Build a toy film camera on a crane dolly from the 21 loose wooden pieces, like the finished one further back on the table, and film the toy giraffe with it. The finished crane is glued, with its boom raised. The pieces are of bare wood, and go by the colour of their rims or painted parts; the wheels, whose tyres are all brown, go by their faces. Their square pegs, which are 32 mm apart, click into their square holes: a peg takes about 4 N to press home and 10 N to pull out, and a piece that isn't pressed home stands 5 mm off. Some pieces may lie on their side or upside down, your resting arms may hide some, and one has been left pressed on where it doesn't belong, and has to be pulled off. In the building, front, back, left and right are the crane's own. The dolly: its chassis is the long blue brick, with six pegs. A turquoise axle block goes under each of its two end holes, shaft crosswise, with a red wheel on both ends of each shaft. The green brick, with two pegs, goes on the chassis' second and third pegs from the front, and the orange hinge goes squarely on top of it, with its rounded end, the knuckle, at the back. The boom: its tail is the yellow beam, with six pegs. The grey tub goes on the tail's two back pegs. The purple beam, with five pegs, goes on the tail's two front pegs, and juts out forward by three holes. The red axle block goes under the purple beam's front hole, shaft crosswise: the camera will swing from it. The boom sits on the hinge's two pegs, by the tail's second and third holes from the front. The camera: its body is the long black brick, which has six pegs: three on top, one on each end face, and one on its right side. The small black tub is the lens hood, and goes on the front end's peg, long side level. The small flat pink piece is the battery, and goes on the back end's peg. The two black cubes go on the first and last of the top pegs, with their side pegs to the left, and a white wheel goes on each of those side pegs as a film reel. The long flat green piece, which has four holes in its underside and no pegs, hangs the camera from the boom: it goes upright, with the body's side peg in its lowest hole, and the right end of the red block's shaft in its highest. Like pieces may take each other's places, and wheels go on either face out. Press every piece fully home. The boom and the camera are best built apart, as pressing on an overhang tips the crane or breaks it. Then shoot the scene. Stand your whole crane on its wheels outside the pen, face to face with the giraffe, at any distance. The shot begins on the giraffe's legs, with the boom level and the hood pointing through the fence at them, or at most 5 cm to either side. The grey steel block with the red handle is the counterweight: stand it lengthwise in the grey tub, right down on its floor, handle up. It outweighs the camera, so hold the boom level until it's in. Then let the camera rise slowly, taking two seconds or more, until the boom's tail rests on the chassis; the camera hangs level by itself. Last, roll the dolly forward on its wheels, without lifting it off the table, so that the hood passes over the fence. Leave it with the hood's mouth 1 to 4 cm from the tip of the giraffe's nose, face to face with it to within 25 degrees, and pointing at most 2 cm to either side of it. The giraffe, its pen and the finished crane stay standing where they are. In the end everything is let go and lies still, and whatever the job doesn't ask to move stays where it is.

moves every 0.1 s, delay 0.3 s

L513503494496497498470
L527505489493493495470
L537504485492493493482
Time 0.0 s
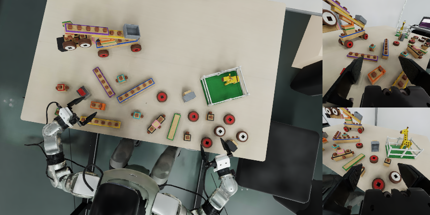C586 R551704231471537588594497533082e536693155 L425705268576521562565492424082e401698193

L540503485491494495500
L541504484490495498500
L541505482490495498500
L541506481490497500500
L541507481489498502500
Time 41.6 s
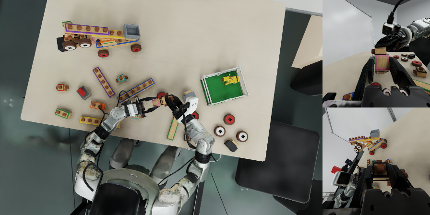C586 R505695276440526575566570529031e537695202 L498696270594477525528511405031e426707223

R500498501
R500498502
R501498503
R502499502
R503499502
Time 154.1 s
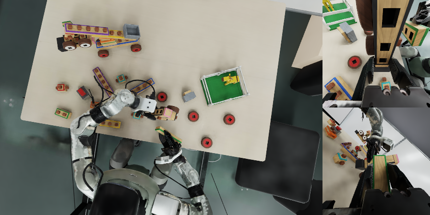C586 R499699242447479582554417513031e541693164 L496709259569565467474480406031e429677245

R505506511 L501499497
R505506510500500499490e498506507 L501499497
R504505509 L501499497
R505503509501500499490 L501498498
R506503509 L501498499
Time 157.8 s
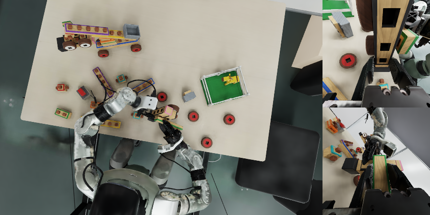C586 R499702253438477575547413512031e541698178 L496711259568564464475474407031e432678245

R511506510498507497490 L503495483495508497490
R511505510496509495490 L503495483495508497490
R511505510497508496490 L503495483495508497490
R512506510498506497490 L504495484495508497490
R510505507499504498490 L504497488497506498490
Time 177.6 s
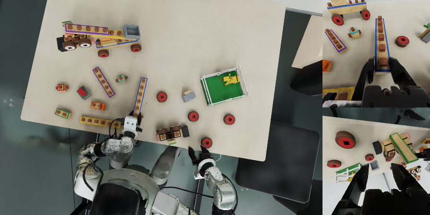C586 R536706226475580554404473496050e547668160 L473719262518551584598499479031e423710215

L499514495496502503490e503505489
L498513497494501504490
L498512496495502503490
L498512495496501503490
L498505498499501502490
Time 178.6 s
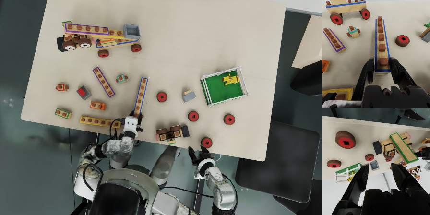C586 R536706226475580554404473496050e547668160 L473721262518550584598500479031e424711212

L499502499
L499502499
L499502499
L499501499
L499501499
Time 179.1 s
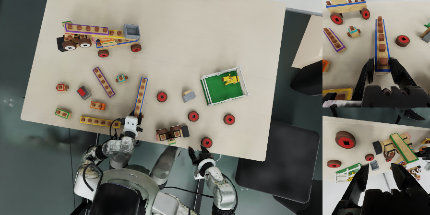C586 R536706226475580554404473496050e547668160 L473721262518550585598499480031e425712211

L499501499
hold
L496488501499502501490
L493475503498503501490
L482473508496509501490
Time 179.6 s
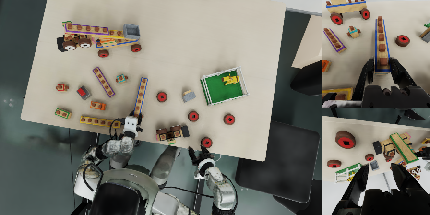C586 R536706226475580554404473496050e547668160 L473721262518550585598500479031e423711212

L474479512494514501490
L475488511494512501490
L481490511494513498490
L482493512494512498490
L475495514495510501490
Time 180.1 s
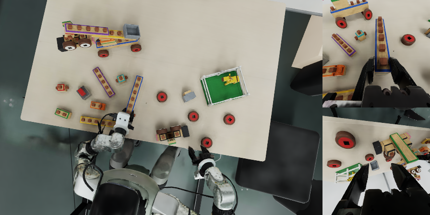C586 R536706226475580554404473496050e547668160 L462715265522558578595505469031e416706217

L486495510496507498490
L491500508498504498490
L496504507499503498490
L494505508
L494503509
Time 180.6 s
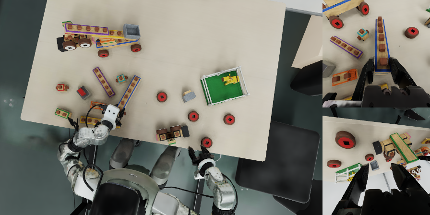C586 R536706226475580554404473496050e547668160 L456716267534566567589501454031e406698217

L494502509502500499490
L495501509
L496500509502500499490
L495502507
L495502506
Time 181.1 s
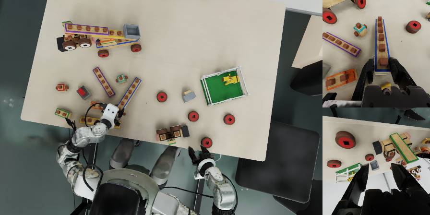C586 R536706226475580554404473496050e547668160 L454720268537567565587500451031e405698215

L496500505
L496499504
L496499504
L496499504
L496499504
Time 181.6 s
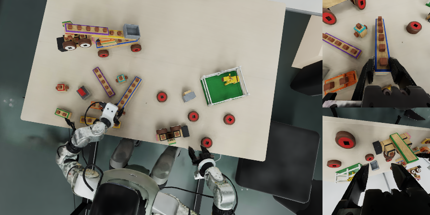C586 R536706226475580554404473496050e547668160 L454721269538566565587500450031e405698214

L497499504
L497499503
L498499503
L498499502
hold
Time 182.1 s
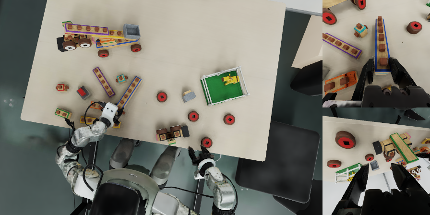C586 R536706226475580554404473496051e547668160 L454721269537566565587500450031e404698214

hold
hold
hold
hold
hold
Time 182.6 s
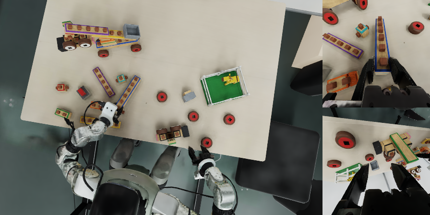C586 R536706226475580554404473496051e547668160 L453721270536566566587501451031e404698214

hold
L501499500500501500521
L501500499500501500521
L502500499499501499518
L504499499
L503499499
L502498500
L502499500
L499490494499500500500
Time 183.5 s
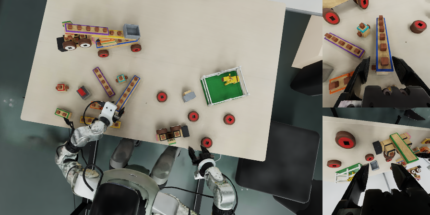C586 R536706226475580554404473496051e547668160 L452721270535566566587502451051e404698214

L496481488498500501500
L505482502495501503500
L515490519492501504500
L517502526489501505500
L514513525487500507500
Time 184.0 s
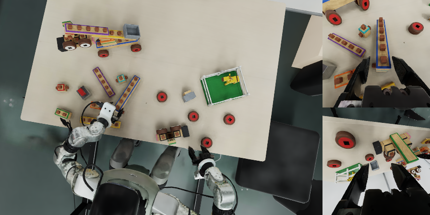C586 R536706226475580554404473496051e547668160 L452715269535567566587502452051e405695218

L514514524488500506500
L513512524489499506500
L508511519492499505500
L505511516494499505500
L504510513496500504500
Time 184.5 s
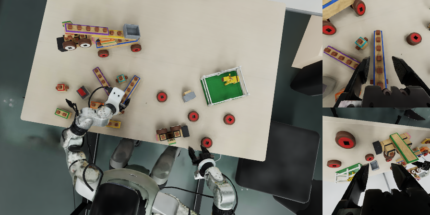C586 R536706226475580554404473496051e547668160 L461715282533577555587499450051e414690233

L505507512497500503500
L503505511
L503503509
L503502509499500502500
L505501509
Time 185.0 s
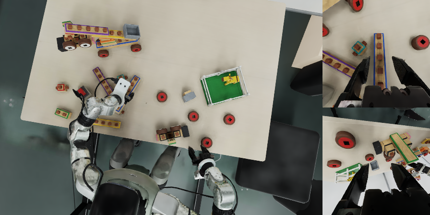C586 R536706226475580554404473496051e547668160 L464719288529582550587499451051e421687239

L505501509
L503501507
L502499505
L502498503e500493503
L502496502e500493502
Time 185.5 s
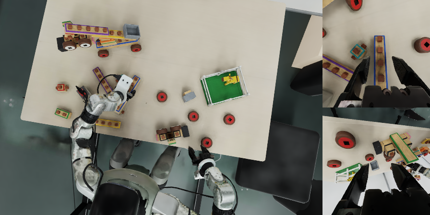C586 R536706226475580554404473496051e547668160 L465720290528583548587499451051e424685241

L502497502
L503497501
L501496502
L501497501
hold
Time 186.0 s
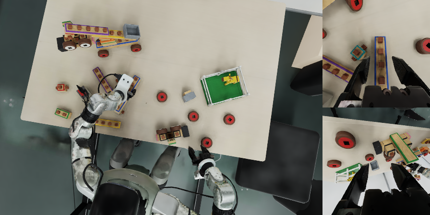C586 R536706226475580554404473496051e547668160 L465721291527583549587500451051e424684241

hold
hold
hold
hold
L501508504499500500500
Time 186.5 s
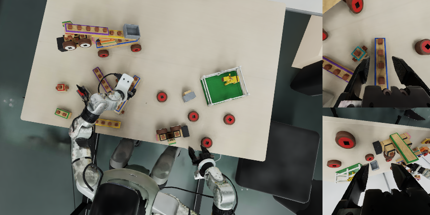C586 R536706226475580554404473496051e547668160 L465720291527583549587501451051e424684241

L502514508
L502517510
L501515509
L500510506
L500508505
L502507504
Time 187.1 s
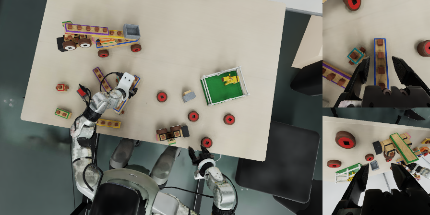C586 R536706226475580554404473496051e547668160 L467724293528583548587499451051e426684242

L503508505
L502507505
L501508505
L501507504
L501504503
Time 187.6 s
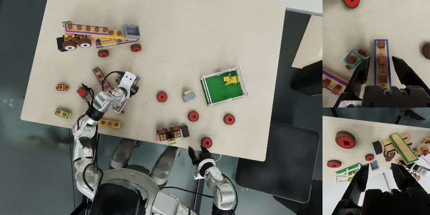C586 R536706226475580554404473496051e547668160 L467727295528583548587499451051e428684242

L501502502
L501500501
hold
hold
hold
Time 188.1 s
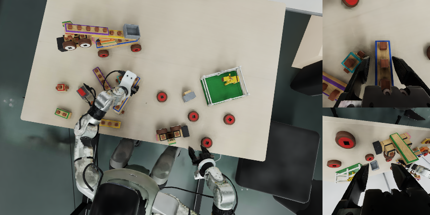C586 R536706226475580554404473496051e547668160 L468729296528583548587499451051e429684242

hold
L500501499499500500460
L500501499499500500460
L500501499499500500463
L500500500500500500470
L500500500500500500470
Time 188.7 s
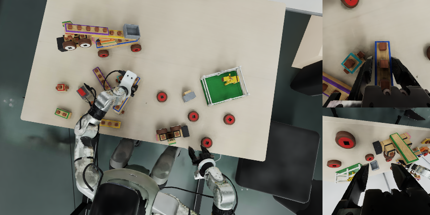C586 R536706226475580554404473496051e547668160 L468729297528583548587499451031e429684243

L500500500500500500470
R502501499501501500500 L499488500500498500490
R504502499501503500500 L497476500501496500490
R504502499 L495472501503489499490
R503501499 L493474502505484497490
L492481501505480497490
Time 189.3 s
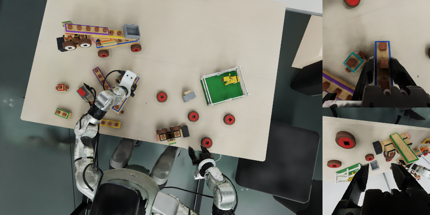C586 R537707226476580555404472498051e547668160 L466727297525584549588501453031e429684242

L490485501505480497490
L491486502505480497490
L489486502506479497490
L490487501506479497490
L489489501506479497490
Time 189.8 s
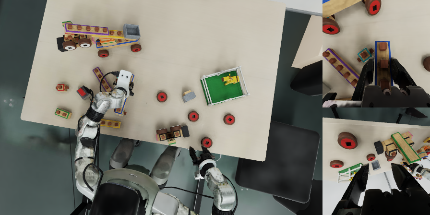C586 R538707225477580556404473499051e547669159 L462719297510580560598504479031e429687241

L489490502505479497490
L488491502505479498490
L487492501505478498490e511511495
L486494501505478499490e512511495
L489495501504485499490
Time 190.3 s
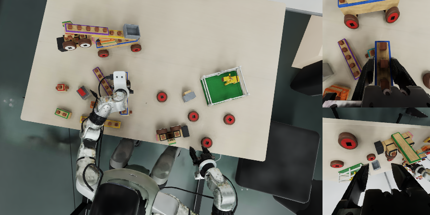C586 R538707225477580556404473499051e547669159 L458715298493575566600502509031e431692239

L490499502503490500490
L494504501502494500490
L496507500502494500490
L496509500502494500490
L497509500502495500490
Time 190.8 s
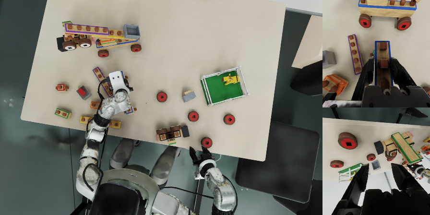C586 R538707225477580556404473499051e547669159 L454714298480572566596500529031e434695238

L497507500502496501490
L498504500
L499502499
hold
hold
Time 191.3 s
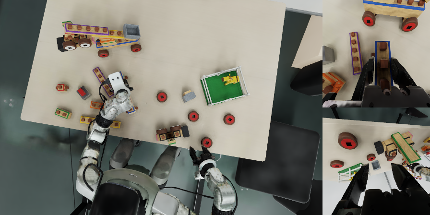C586 R538707225477580556404473499051e547669159 L453717298476571566594499535031e435697236

L500503499
L501505499500499501490
L501506500
L501507500
L499506500
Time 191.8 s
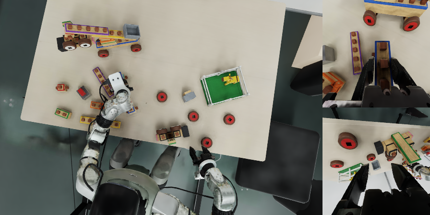C586 R538707225477580556404473499051e547669159 L453718298475570566593500536031e435697236

L499506500
L499504500
L500502499
hold
hold
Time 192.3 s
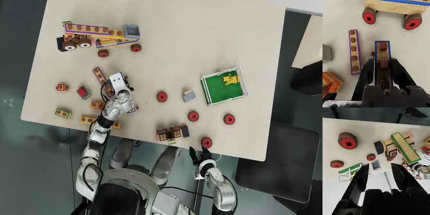C586 R538707225477580556404473499051e547669159 L453720298474570566593500536031e435698236

hold
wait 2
L500505499499501500490
L501511497497501500490
L501515496497501500490
L501518494496501500490
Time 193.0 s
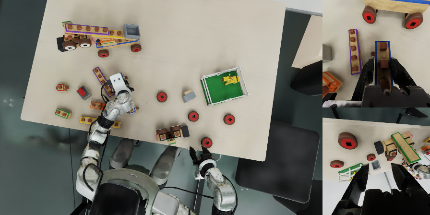C586 R538707225477580556404473499051e547669159 L453721298474571566593500536031e435698235

L501519493496502500490
L501515494494502500490
L501515495492502500490
L500515495493502500490
L500515494495501500490
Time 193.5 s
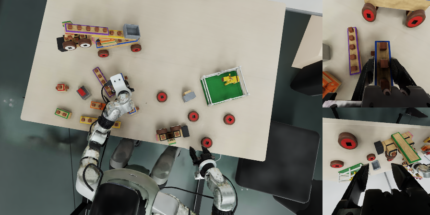C586 R538707225477580556404473499051e547669159 L453722297474571566593500536031e435698235

L500508496498500500490
L499501499501500500490
L499502498
L500503498
L500503498
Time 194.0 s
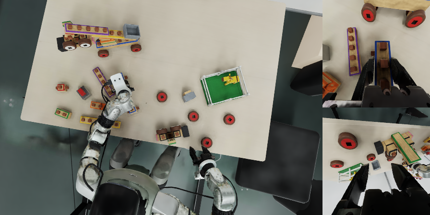C586 R538707225477580556404473499051e547669159 L453722298474571566593500536031e435698235

L500503499
L500503499
L500503499
L500503499
L500503499
L500503499
L499503499
R500501505504503506520 L499502499
R501502510507507512520 L500502499
R502503513508510517512 L499502499
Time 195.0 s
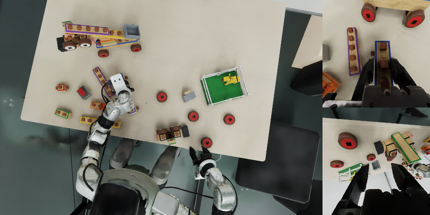C586 R538707225477580556404473499051e547670159 L454722298475571566593500536031e435698235

R503504514507511518500 L499502499
R502504514505512519500 L499502499
R501505514504512520500 L499502499
R500504514502512521500 L499502499
R500505514500513521500 L499502499
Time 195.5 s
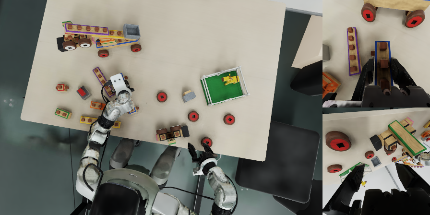C586 R538708230469568567412453507071e546674158 L454722298475571566593500536031e435698235

R500505514496513520500 L499502499
R499505515494513520500 L499502499
R500506515490512518500 L499502499
R500506515488512517500 L499502499
R500506514485512515500 L499502499
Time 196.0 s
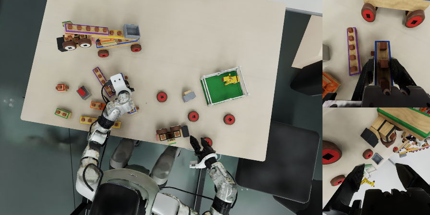C586 R538710236464559572432431523071e547676162 L454722298475571566593500536031e435698235

R500507513483512514500 L499502499
R500507512481511511500 L499502499
R501508511479511510500 L499502499
R501509510478511507500 L499502499
R502510509477511505500 L499502499
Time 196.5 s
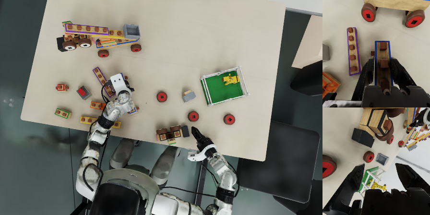C586 R538712243463566565451427547071e550674171 L454722298475571566593500536031e435698235

R502511507477511502500 L499502499
R501511507477510501500 L499502499
R502510507477511499500 L499502499
R502508508478511497500 L499502499
R503507507478512495500 L499502499
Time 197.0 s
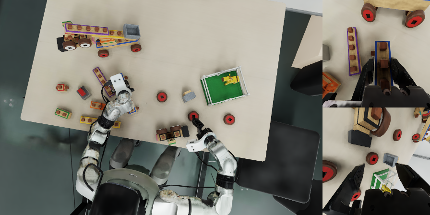C586 R538715249468582547461444573071e551674183 L454722298475571566593500536031e435698235

R503506507479512494500 L499502499
R504506507480513493500 L499502499
R506506508481513491500 L499502499
R507506508483514490500 L499502499
R506505507485514490500e490489527 L499502499
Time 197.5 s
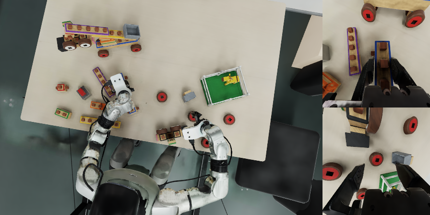C586 R537718253480595523471471591071e549676196 L454722298475571566593500536031e435698235

R506503505490510492500e494486518 L499502499
R505504502492508494500 L499502499
R502506502494507496500 L499502499
R500505505495507496500 L499502499
R502503507496506495500 L499502499
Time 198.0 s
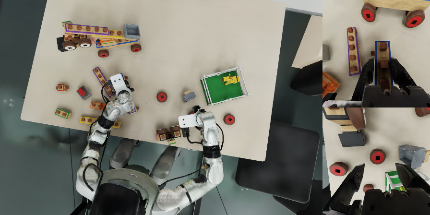C586 R539721256495600506484493599071e545675206 L454722298475571566593500536031e435698235

R504501506497505496500e495490511 L499502499
R503497505499503497500e498489506 L499502499
R501497502 L499502499
R501497501 L499502499
R501495503 L499502499
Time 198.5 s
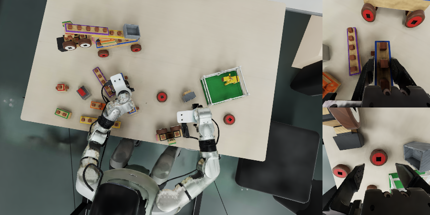C586 R539723257500600499492501600071e542674210 L454722298475571566593500536031e435698235

R500495503 L499502499
R500495503 L499502499
R500496502 L499502499
R500498502 L499502499
L499502499
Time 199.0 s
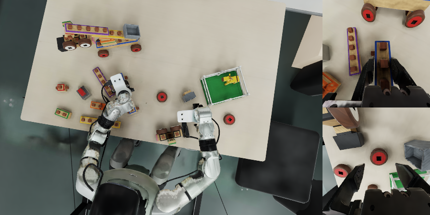C586 R539723257500600499493501600071e542673211 L454722298475571566593500536031e435698235

L499502499
L499502499
L499502499
R499509500 L499502499
R499516499 L499502499
R499520498 L499502499
R501518498 L499502499
R502512499 L499502499
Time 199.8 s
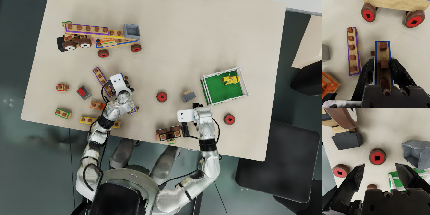C586 R539725258499600500493500600071e542673211 L454722298475571566593500536031e435698235

R503510499e499498502 L499502499
R502510499e499497502 L499502499
R500511498 L499502499
R501511498 L499502499
R500510499 L499502499
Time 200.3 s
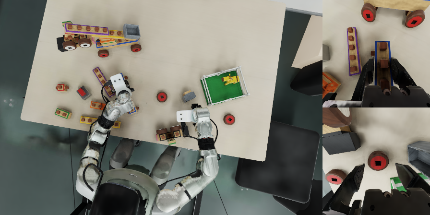C586 R539730258500600500493500600071e542675211 L454722298475571566593500536031e435698235

R500509498 L499502499
R501506498 L499502499
R501504498 L499502499
R500503498 L499502499
R500502498 L499502499
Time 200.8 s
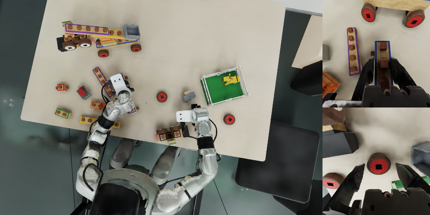C586 R539733257500600500493500600071e541676212 L454722298475571566593500536031e435698235

R500502498 L499502499
R500502498 L499502499
R500502499 L499502499
L499502499
L499502499
L499502499
L499502499
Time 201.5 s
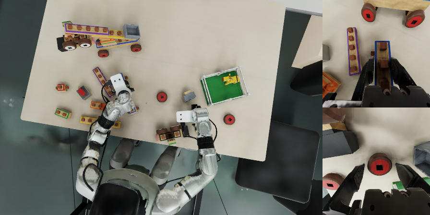C586 R539734257500600500493500600071e541676212 L454722298475571566593500536031e435698235

R500500500500500501460 L499502499
R500500500500500501460 L499502499
R500500500500500501460 L499502499
R501500500500500500460 L499502499
R500500500500500500460 L499502499
R500500500500500500460 L499502499
R497486501501501502490 L502489497500501499490
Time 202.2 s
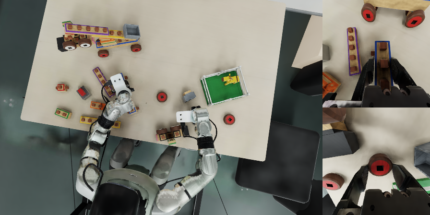C586 R539734257499600500493500600051e541676212 L454722298475571566593500536031e435698235

R494473502503501505490 L504476495501503497490
R483466505506502512490 L512472489504508492490
R474467508508503518490 L518471485508511487490
R467471509509503521490 L523476481509514485490
R466473508509504522490 L524476480509515484490
